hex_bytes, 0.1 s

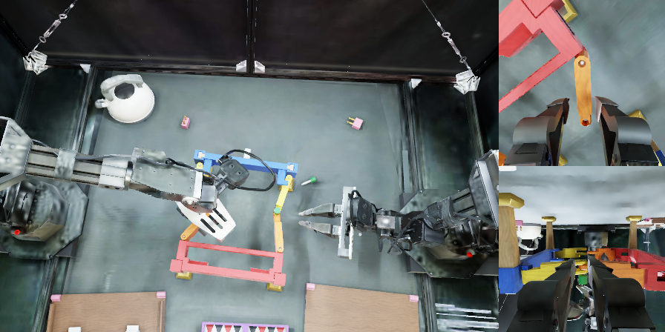R 133 842 185, -95 27 16, -17 -1 -99, 11. L -89 816 173, 0 100 -2, -72 2 69, 29. Camera 924, 1 94 35, 100 -1 0

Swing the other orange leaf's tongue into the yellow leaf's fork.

800800800800800800D418048097EA80080080088C
